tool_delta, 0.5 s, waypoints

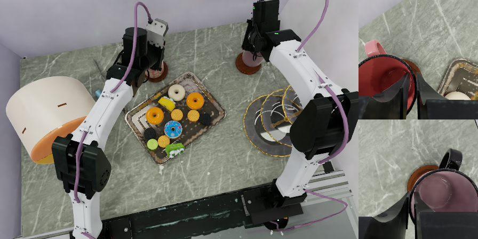R 262 642 470, 14 70 70, 98 0 -20, 7. L -67 636 414, 39 53 76, 89 -1 -45, 10. Camera 761, 0 97 26, 100 0 0

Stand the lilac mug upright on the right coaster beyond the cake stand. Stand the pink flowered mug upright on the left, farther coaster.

R481500519500499500493 L495500504500504501490
